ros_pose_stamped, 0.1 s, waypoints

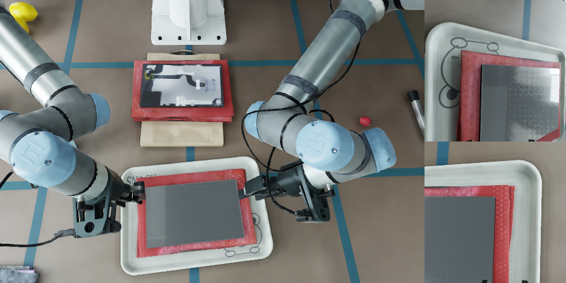R 674 -150 79, -1 23 -97, 6 -97 -23, 40. L 675 137 88, 5 -64 -77, 5 -77 64, 61. Camera 850 2 799, -41 7 -91, 6 100 5
right_pose: {position: {x: 0.6737, y: -0.1501, z: 0.0788}, orientation: {x: -0.993, y: -0.031, z: 0.001, w: 0.117}}
right_gripper: {position: 0.0403}
left_pose: {position: {x: 0.6750, y: 0.1368, z: 0.0876}, orientation: {x: 0.940, y: 0.033, z: 0.014, w: 0.340}}
left_gripper: {position: 0.0606}

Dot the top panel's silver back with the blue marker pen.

right_pose: {position: {x: 0.6135, y: -0.2093, z: 0.0877}, orientation: {x: -0.996, y: -0.021, z: 0.001, w: 0.083}}
right_gripper: {position: 0.0402}
left_pose: {position: {x: 0.6744, y: 0.1376, z: 0.0875}, orientation: {x: 0.940, y: 0.033, z: 0.014, w: 0.340}}
left_gripper: {position: 0.0600}
